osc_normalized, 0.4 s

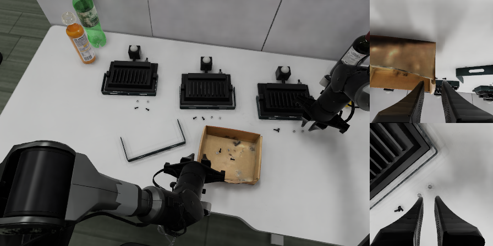R 402 -311 54, 3 -1 -100, -51 -86 0, 14. L 238 -19 60, 72 -5 -69, -1 100 -8, 23. Camera 13 -28 705, 45 9 -89, 19 -98 0

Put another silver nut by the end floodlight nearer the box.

[-0.208, 0.141, 0.305, -0.005, 0.000, 0.415, 0.72, -0.083, 0.226, 0.330, 0.000, 0.000, 0.000, 0.51]
